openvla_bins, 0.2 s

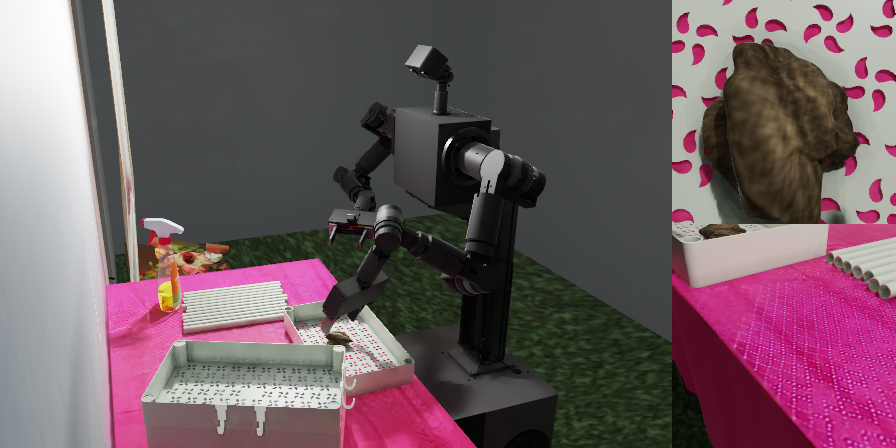R 31 56 1948, -26 51 -82, -97 -10 24, 86. L 8 244 1556, -35 70 62, 71 -24 66, 86. Camera 825, 0 -94 -34

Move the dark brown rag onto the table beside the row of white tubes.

128 128 128 128 128 128 255 126 136 132 128 128 128 254
